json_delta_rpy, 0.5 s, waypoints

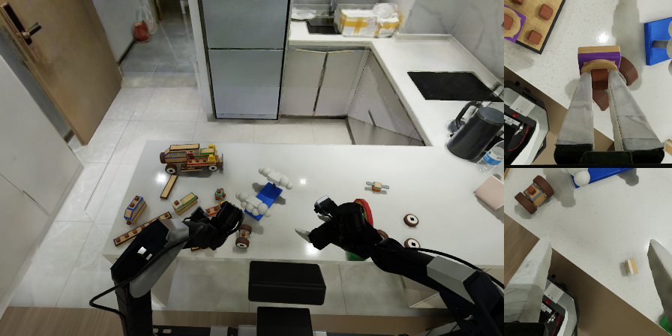R 314 -117 230, 62 45 -64, 59 -81 0, 78. L 333 161 130, 55 2 -84, 67 -61 42, 12. Camera -76 50 957, 64 2 -77, 4 -100 1

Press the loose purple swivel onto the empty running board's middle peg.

{"right": {"position": {"x": -0.2, "y": -0.1, "z": -0.4}, "rotation": {"roll": 0.1, "pitch": 0.0, "yaw": 0.1}, "grip": 0.79}, "left": {"position": {"x": 26.3, "y": 70.5, "z": -10.4}, "rotation": {"roll": -16.4, "pitch": 24.9, "yaw": 25.5}, "grip": 0.00}}
